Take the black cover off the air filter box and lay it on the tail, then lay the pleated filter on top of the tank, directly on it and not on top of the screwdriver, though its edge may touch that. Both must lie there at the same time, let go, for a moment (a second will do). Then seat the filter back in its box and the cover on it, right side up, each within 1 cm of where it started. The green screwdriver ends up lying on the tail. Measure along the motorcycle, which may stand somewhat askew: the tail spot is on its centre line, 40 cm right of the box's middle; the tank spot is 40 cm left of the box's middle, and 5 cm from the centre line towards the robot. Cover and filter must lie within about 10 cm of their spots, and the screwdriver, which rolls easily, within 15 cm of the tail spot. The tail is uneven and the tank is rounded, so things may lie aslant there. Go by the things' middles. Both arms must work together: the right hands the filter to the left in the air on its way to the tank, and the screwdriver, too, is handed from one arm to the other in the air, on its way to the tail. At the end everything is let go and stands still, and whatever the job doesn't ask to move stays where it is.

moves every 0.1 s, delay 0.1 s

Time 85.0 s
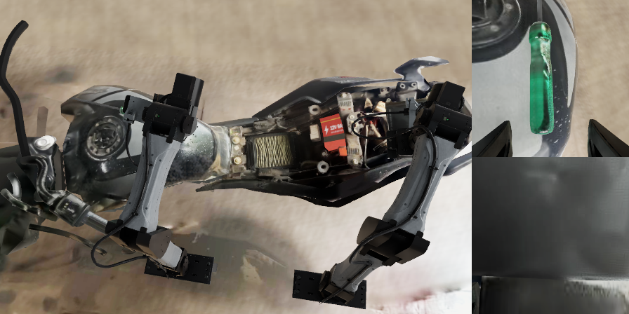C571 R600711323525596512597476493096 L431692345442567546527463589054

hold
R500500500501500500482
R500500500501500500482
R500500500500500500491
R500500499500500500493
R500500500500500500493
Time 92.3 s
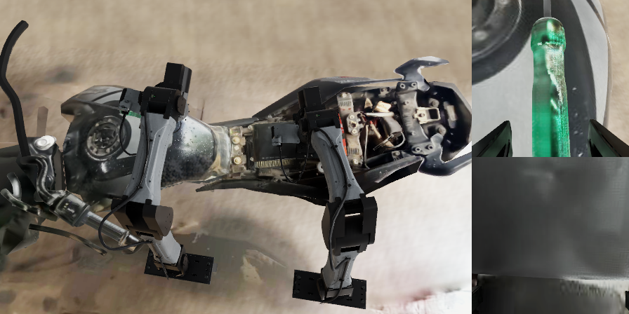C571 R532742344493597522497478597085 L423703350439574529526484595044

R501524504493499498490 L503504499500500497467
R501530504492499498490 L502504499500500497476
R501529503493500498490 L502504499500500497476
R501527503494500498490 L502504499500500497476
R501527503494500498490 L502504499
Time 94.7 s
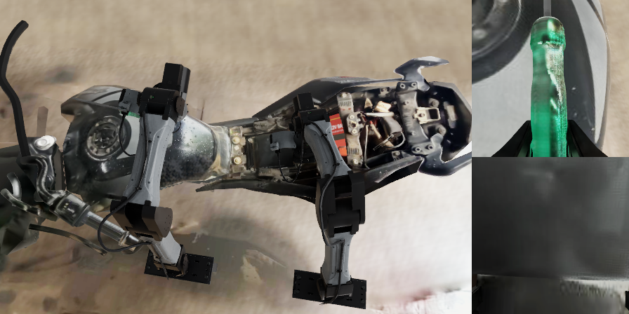C571 R532762343494600505494494600085 L423703350440575530525482595025

R503503504 L501503499
R503502503 L501503499
R503502502 L501503499
R503502502 L501503499
R503502502 L501503499
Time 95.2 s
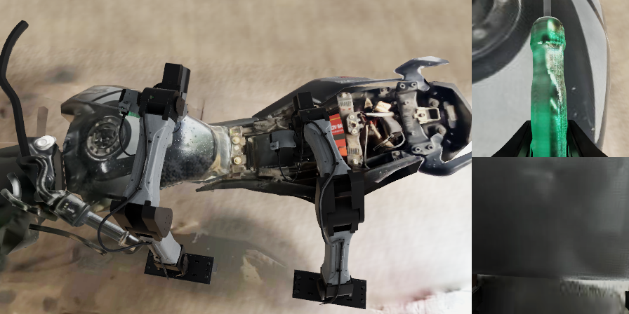C571 R531762344493600505494494600085 L423703350441575530525482595025

R503502502 L501503499
R503502502 L501503500
R503502502 L501503500
R503502502 L501503500
R503502502 L501503500
R503502501 L501503500
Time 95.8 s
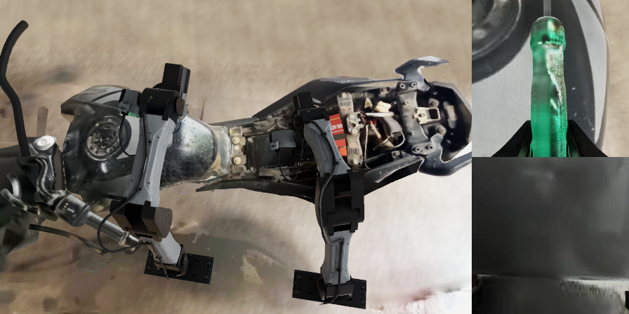C571 R531762344493600505494495600085 L423703350441574530525482595025

R503501501 L501503500
R503501501 L501503500
R503501501 L501502500
R503501501 L501503500
R503501501 L501502500
R503500501 L501502500
R502500501 L501502500
R502500501 L501502500
R502500501 L501502500
L501502500
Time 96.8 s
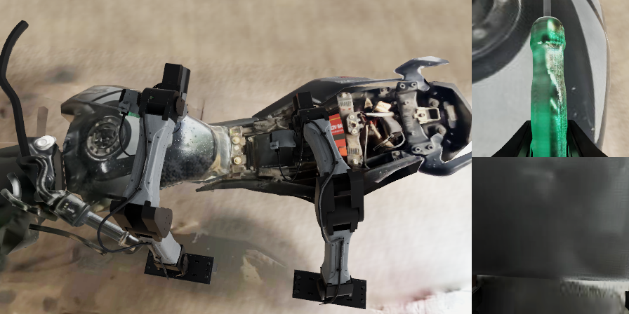C571 R532762344494600505495495600085 L423703350441574530525482595025

L501502500
L501502500
R501500501501500499514 L501502500
R501500501501500499514 L501502500
R500499498500499500510 L501502500
R495500494498497503500 L501502500
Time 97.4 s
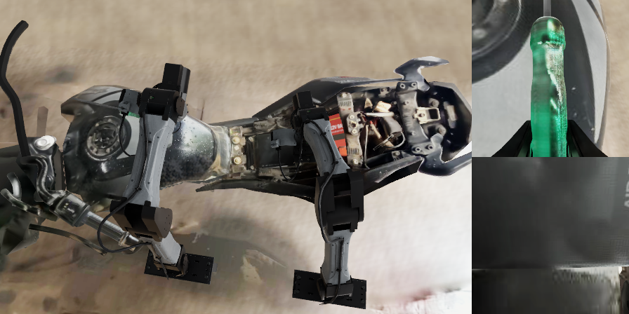C571 R534762346499600508498492600098 L423703350441574530525482595025

R493499494497497504500 L501502500
R493500493497497504500 L501502500
R490485492501496504500 L501502500
R488470490504496504500 L501502500
R487467489504496505500 L501502500
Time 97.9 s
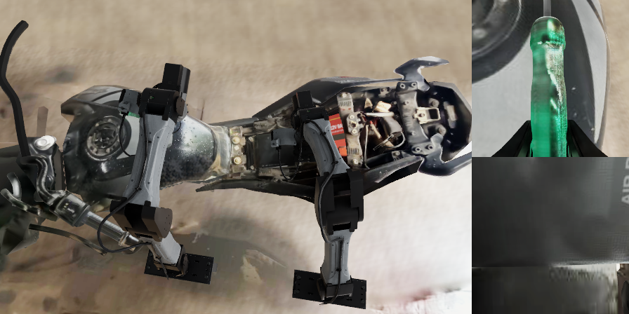C571 R534762347500600508498492600098 L423703350441574530525481595025

R485455489506497507500 L501502500
R483450488506497509500 L501502500
R484456488505497509500 L501502500
R485452489503502514500 L501502500
R487448489501507520500 L501502500
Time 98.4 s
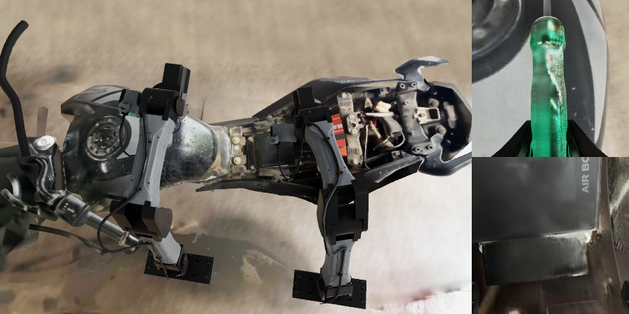C571 R533750347500599517501483599098 L423703350441574530525481595025

R487455491501506519500 L501502500
R491458491500509521500 L501502500
R495462487497512522500 L501502500
R494462485496513523500 L503487499505501500490
R492460486497513523500 L504472498512501501490
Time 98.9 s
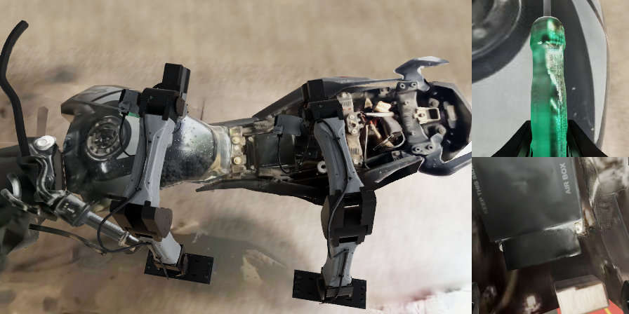C571 R533740345488598515519487597098 L423703350441574530525481595025

R489462487498509521500 L504465498515500501490
R488459487499510522500 L513456492519504500490
R489455486498512524500 L522446489523508500490
R488454485498513524500 L529449484521513498490
R487453485499514524500 L531456481517516497490
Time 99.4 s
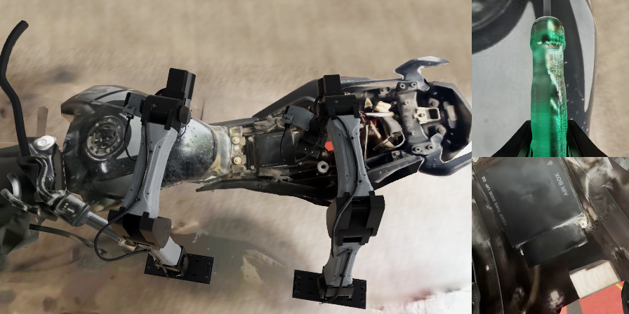C571 R534732343474596513539498592098 L430701348448576540529472591025

R486459486500510521500 L523467485512513498490
R485461484499510522500 L525473488510515498490
R485463483497511523500 L529474488510516497490
R486466483498509520500 L524472489511514498490
R484467483497510521495 L525470488513514497490
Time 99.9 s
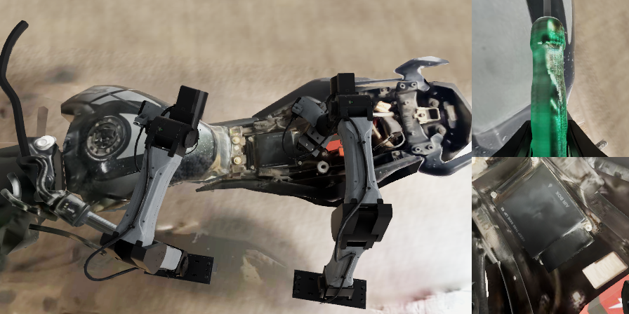C571 R533725341461591516556510582098 L444699342466579552544464583025

R482468482496511522495 L527471488513515497490
R484473482496509520500 L521472490512513498490
R483473482496510521500 L524473491513514496490
R482472483496512522500 L527475491514516495490
R484474484497509519500 L521474492513513497490
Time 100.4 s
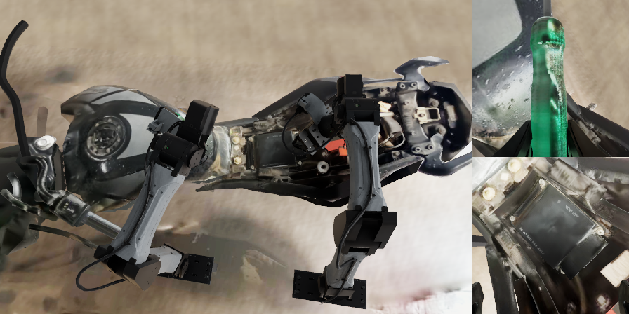C571 R531719340451585519567523571093 L457700337485579559555457572025

R482472483497510520493 L523475492514514496490
R480471483496512522493 L527476493516515494490
R476469480495514524493 L533479491516518492490
R473467478494514525500 L534480490516519491490
R472468477493515526494 L534482492517519491490
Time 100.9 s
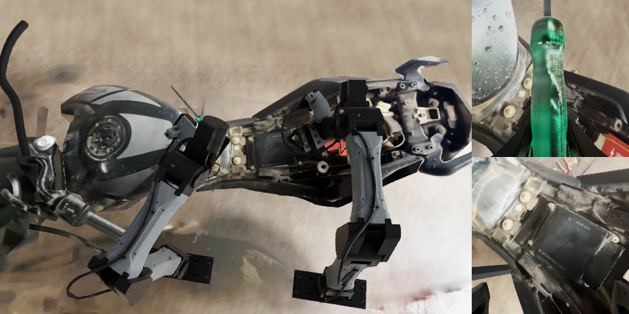C571 R527714339442577528575536556084 L471703333508576565563446555025

R471470477491515526495 L534484493517519491490
R470473476490514526493 L534485494517519491490
R469475475490513525495 L533485495517519491490
R471476475489514525494 L534483495517519490490
R473478475489514524495 L534482495518518490490
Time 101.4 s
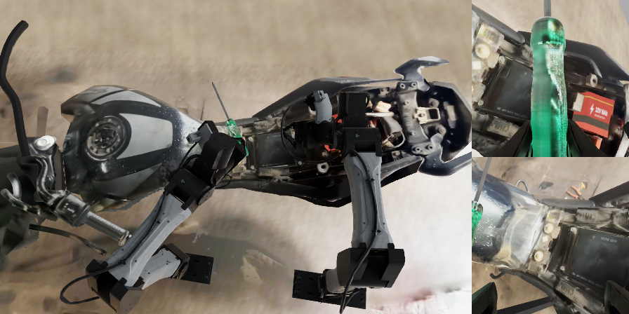C571 R521706338435564542576555534073 L487710330536565567565431532025

R479483476490509519500 L523476496515512493490
R482487477490507516495 L519477496514511494490
R483489480493505514495 L518474500515509493490
R483490480494505513500 L519476500515509493490
R485490479495504511500 L517476499514508494490
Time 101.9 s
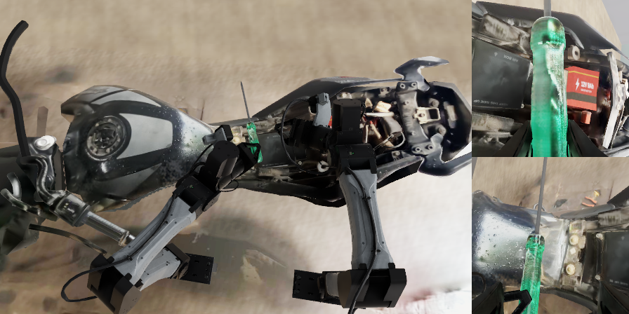C571 R517701337433555551569570515065 L497715328554557563562423516025

R486490479495504511495 L510472502513505496490
R486491480495504511495 L505470504512502497490
R486491480495504511500 L502468506512499497490
R486492480495503510500 L500468508511498497490
R488495481496501508500 L500469508511498498490
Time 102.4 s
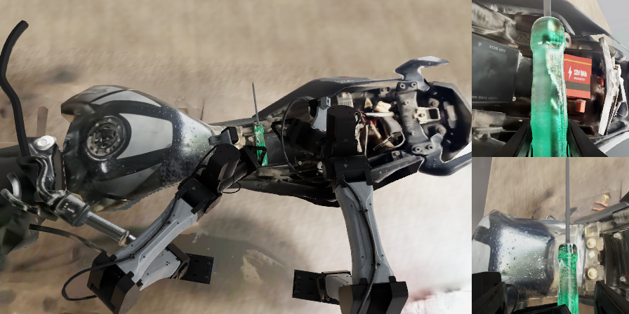C571 R513697336434549557562578503060 L500716327560554560560421511025

R491499485497498505500 L500468508511498498490
R494503488497495503500 L499468508511497498490
R494503488498494502500 L499468508511497498490
R493503488499493502500 L499468508511497498490
R493502488499493502500 L499468508511497498490
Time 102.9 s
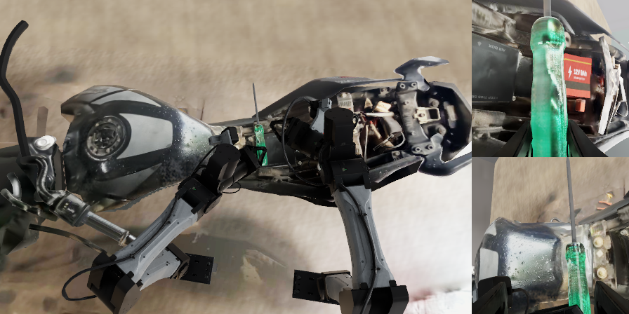C571 R513697336435548559558581498060 L501716327560554560560421511025

R493502488500493501500 L499468508511497498490
R493502488500493501500 L500469507511498497490
R493502488500493501500 L500469507510498497490
R493502488500493501500 L499474505508498497490
R493502488500493501500 L499478504506498498490
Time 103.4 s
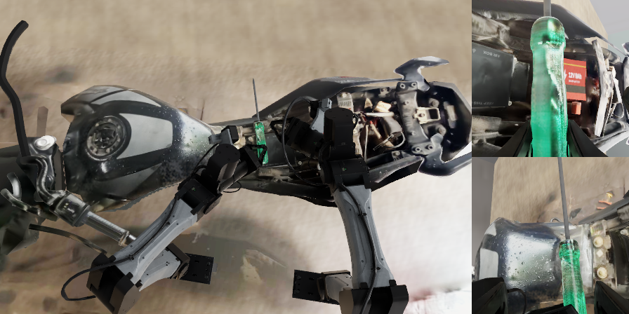C571 R513697336435548559558581497060 L501713328560551562560421507025

R493502488500493501500 L499480504505498498490
R494502488500493501500 L499480504505499498490
R495502489500494501500 L499480504505499498490
R496500492500496501500 L499481503505499498490
R498500493 L499482503505499498490
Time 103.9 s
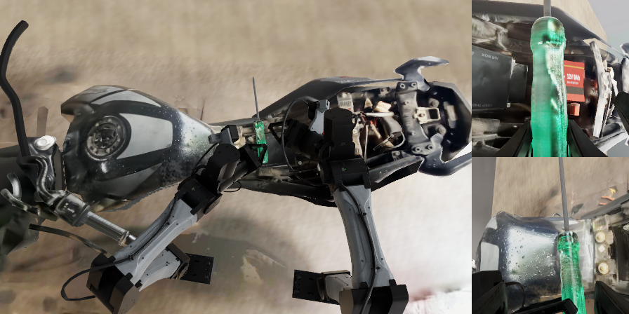C571 R512697334433548556558582499060 L501712328560550563560421506025

R498500494 L499482503505499498490
R499500494 L499482503505498497490
R499500494 L499482503504498497490
R499500494 L499482503504498497490
R499500494 L499483503504498497490
R499500494 L499483503504498498490
R499499495 L499483503504498498490
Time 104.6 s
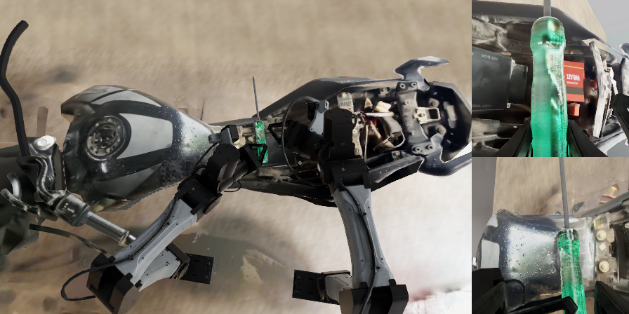C571 R511698334432548555557582500060 L501712328560550563560421506025

R500497496 L499482503504498497490
R500497498 L499482503504499497490
R500498498 L499483503504499497490
R500498499 L499483503504499497490
R500498499 L499483503504499497490
R500498499 L499483503504499497490
R500498499 L499483503504499497490
R500498499 L499484503504499498490
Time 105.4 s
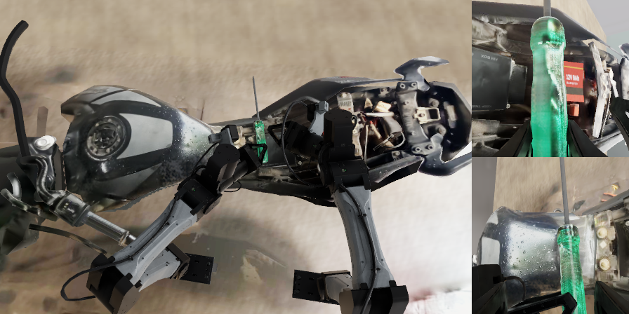C571 R511698333431548555557582500060 L501712328560550563560420506025

R500498499 L499487502503499498490
L499493502
L499497502
L499498502
L499498502
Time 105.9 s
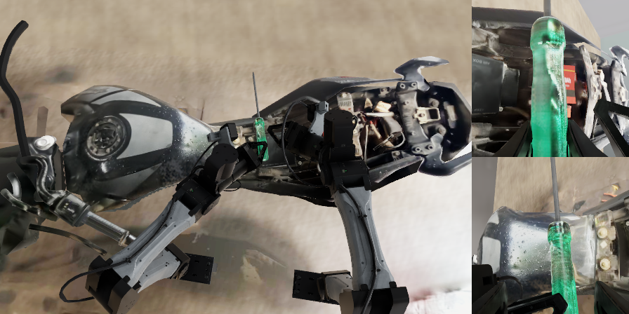C571 R511697333431548555557582501060 L501708328561547564559419504025

L499498502
L499498502
L499498502
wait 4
R494512507500499499500
R487523514499498498500
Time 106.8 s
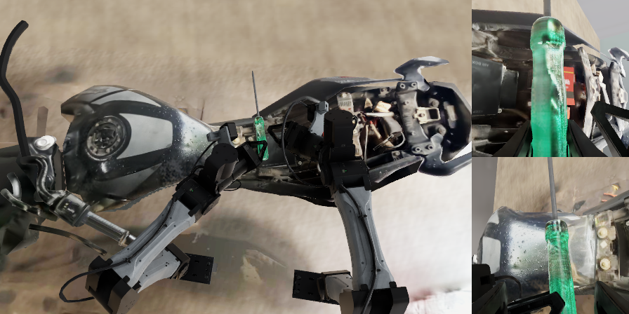C571 R511697333431547555557582501060 L501708329560546565558419503025

R487526515499498498500
R486531518497498498500
R486528520499499498500
R483524521
R484523518
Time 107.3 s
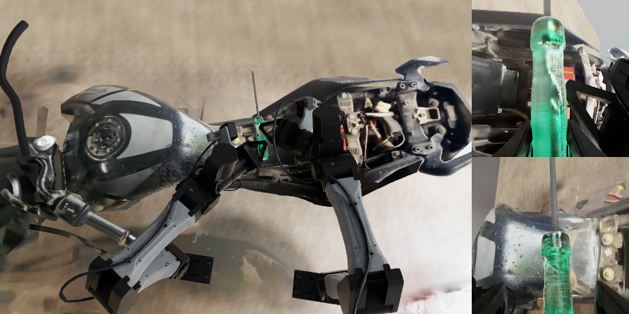C571 R505703338429546553557582506060 L501708329560546565558419503025

R489520514498502499500
R491516514498503499500
R492515513498503500500
R492516513498503500500
R493516512498503499500
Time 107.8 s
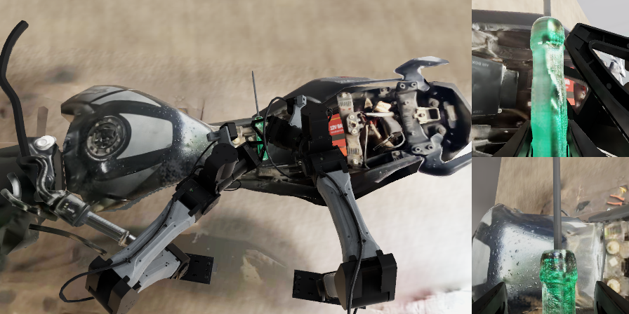C571 R500706342428545553557581508060 L501708329560546565558419503025

R496515509497503499500
R498510507498503499500
R501503505499502500500
R500503504
R500503504
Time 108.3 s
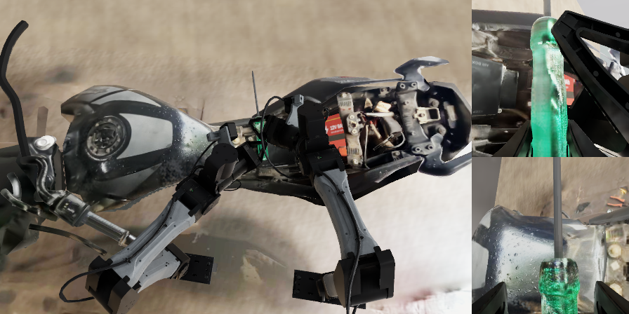C571 R499706343429545553558581508060 L501708329560546565558419503025

R500503504
R500503504
R500503504
R500503504
R500503504
R500503504
R500503503
R500504503
R500503502
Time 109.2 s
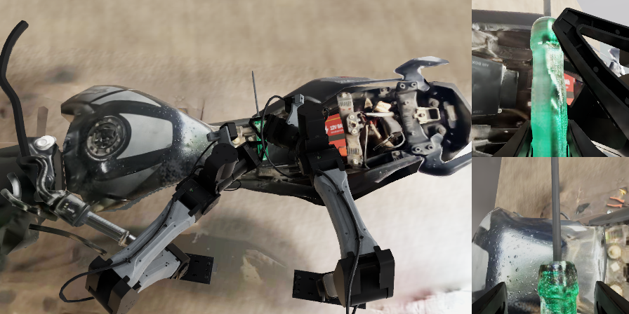C571 R499707343429545554557582507060 L501708329560546565558419503025

R499502502
R500502501
R499502501
hold
hold
R499502501
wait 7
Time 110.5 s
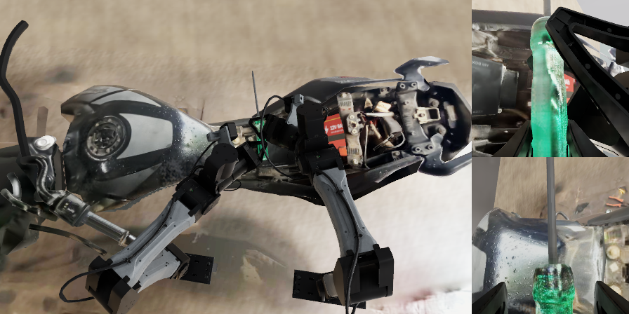C571 R499707344429546554558582506060 L501708329560546565558419503025

hold
R500499500501500500460
R500499500501500500460
R501500500500500500462
R500499498500499500477 L500502499
R499499498500499500477 L501502499
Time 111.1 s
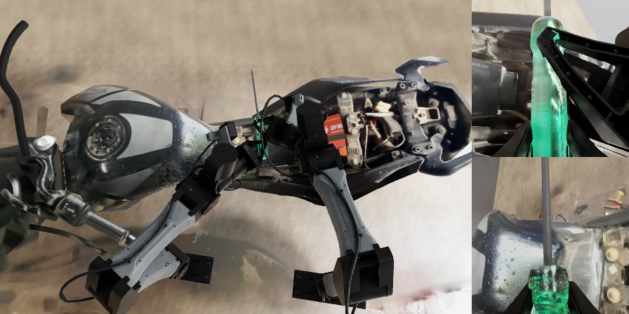C571 R499707344430546555558581506023 L501707329560546566558419503025

R499499498500499500477 L501502498
R499499498 L501502498
R499499498 L500502499
R499499498 L500502499
R499499498 L500502499
R500499498 L500502499
R499499498 L500502499
R499499498 L500502499
R499499498 L501502499
R500499498 L501502499
L500502499
L500502499
R499499499 L500502499
R500499498 L500502499
L500502499499500501531
L500502499499500501531
R499498499 L499502500500500500524
R498498499 L502497501
R498498499 L502497500
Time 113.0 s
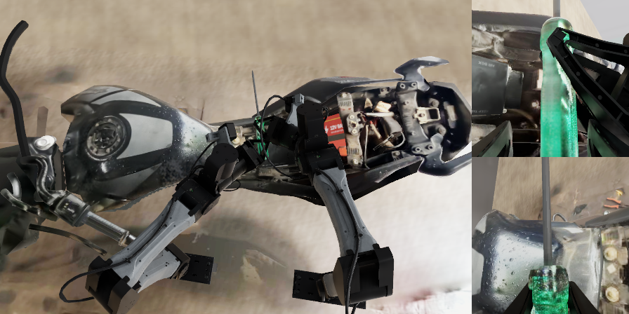C571 R500708344430546555558581506023 L500709329559548565560420505054

R499498499 L502497500
R498498499 L492492490
R498498499 L483487480
R498498499 L482486478
R499498499 L480486477501501499506
R500498499 L479492479498501502505
R500498500 L481494484
R518485499501505499490 L476478488501501499518
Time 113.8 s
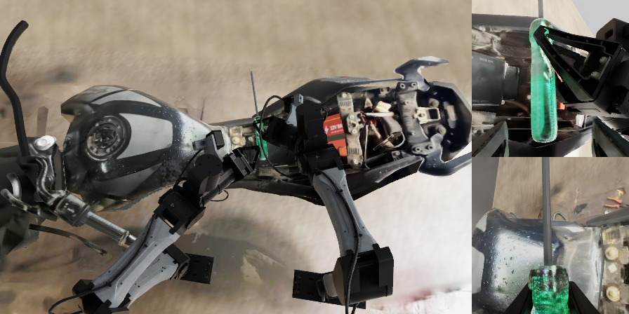C571 R499708344430546554558581506023 L493700320560545566558419502059

R536472497502510496490 L470467490503501498518
R547464498504513495490 L470468491503501498530
R554454503508515494490 L476472492502503499522
R553457503507515493490 L480481493500504500510
R552466502505515493490 L491496497498503501500
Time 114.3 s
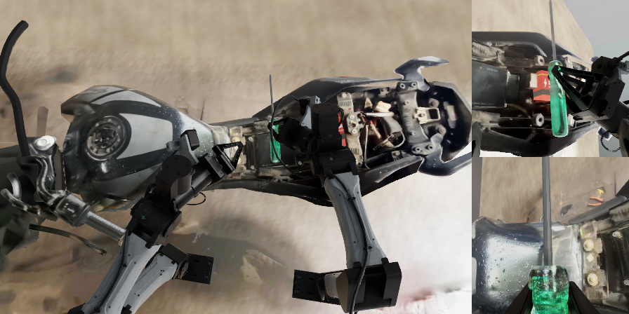C571 R511705341438554557563578494023 L480688318559542569557418502097

R553471502504515492490 L500506499497503501500
R553471501503515492490 L504516501495503502500
R554474503502516491490 L503516502495502502500
R554478504501516491490 L502514501495501501500
R553483505500516491490 L501512500496500501500
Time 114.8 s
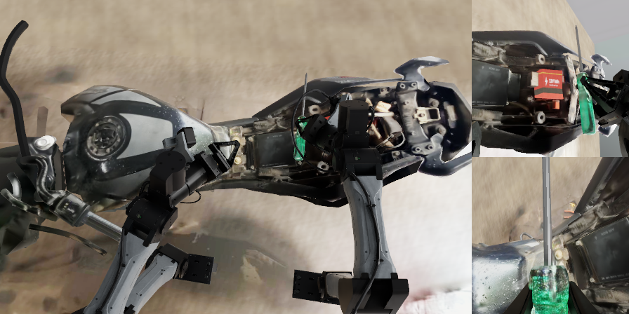C571 R529700339454563562567571478023 L480688318560543567558418501097

R553489506499516491490 L500511500496500501500
R554495508497517491490 L500511500496500501500
R551499508495516491490 L500511500496500501500
R553497506496517490490 L500511500496500501500
R555492503497518489490 L500511500496500501500
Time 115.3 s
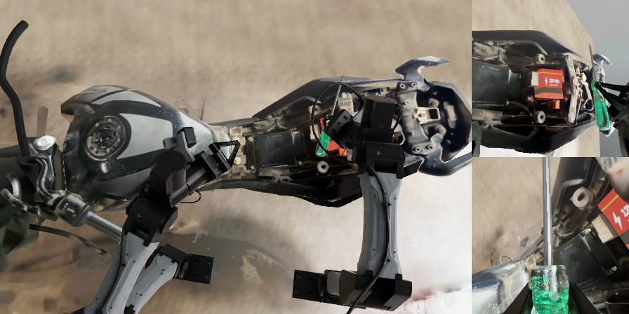C571 R546700340472572563568562460023 L480688318560543567558418501097

R550490502499516490490 L500510500497500501500
R551490501498517490490 L500508500
R553492500497519490490 L500507500
R547493501497517491490 L500507500
R549493500497518490490 L500507500
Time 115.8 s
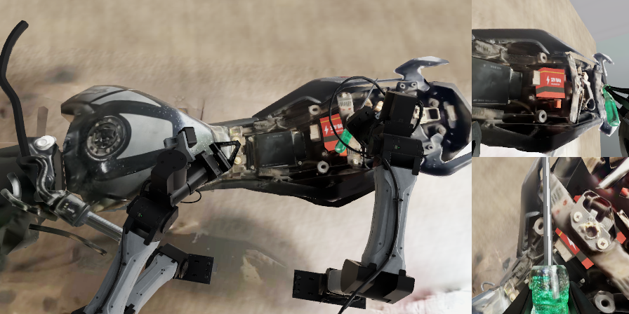C571 R562699339490578562566552445023 L480689318560544566558419502097

R552492498497520490490 L500507500
R548493498498518491490 L500507500
R551493497497519491490 L500507499
R553493496496520490490 L500507499
R548493497497519491490 L500504500
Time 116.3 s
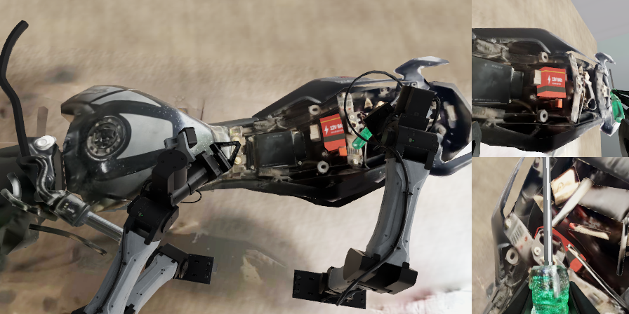C571 R577699338508582556560541431023 L480690318560545566558419502097

R550493496497519490490 L500503500
R554493495497520489490 L500502500
R552493495498519490490 L500502500
R554494496499519489490 L500502500
R555494497500519489490 L500502500
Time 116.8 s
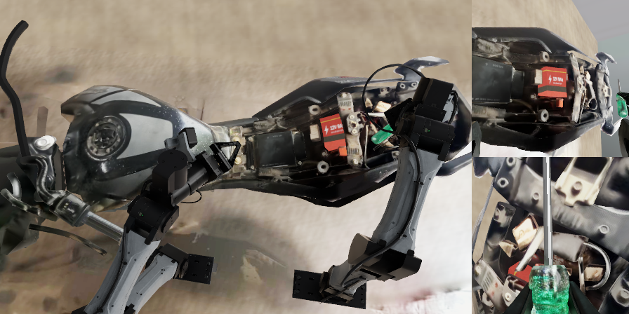C571 R592698338526584549550532419023 L480690318560545566558419503097

R557494497500519488490 L500502499
R559495499501518487490 L500502499
R560495501503517487490 L500502500
R560496500503516487490
R546495497502513489490
